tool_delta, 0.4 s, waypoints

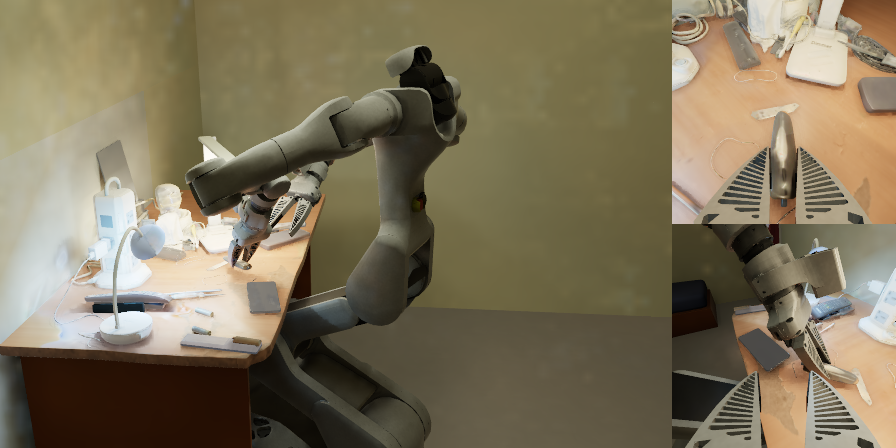R -151 692 1859, -41 57 -71, -86 0 50, 64. L -269 775 1829, -32 84 44, 77 -4 64, 33. Base. Camera 818, 0 34 94, 100 0 0

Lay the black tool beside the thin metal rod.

R500500500500500500502 L493420493523500473487 B500500500
